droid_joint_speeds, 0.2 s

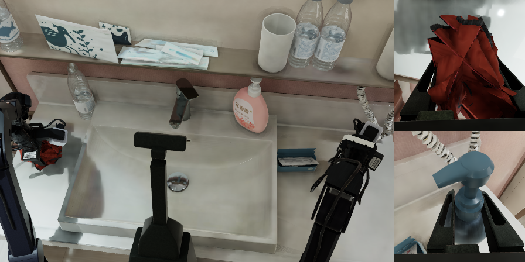R joints -23 87 -31 -53 -5 8, 390 -500 194, 84 -47 -29, -49 -87 0, 29. L joints 20 98 -65 34 -12 99, 315 415 80, 17 -6 -98, -97 -17 -16, 58. Camera -261 -121 1092, 57 7 -82, 12 -99 -1

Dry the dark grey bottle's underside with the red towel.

[0.01, 0.32, 0.26, -0.61, -0.04, -0.02, 1.00, 0.00, 0.09, 0.21, -0.31, 0.02, 0.01, 0.80]
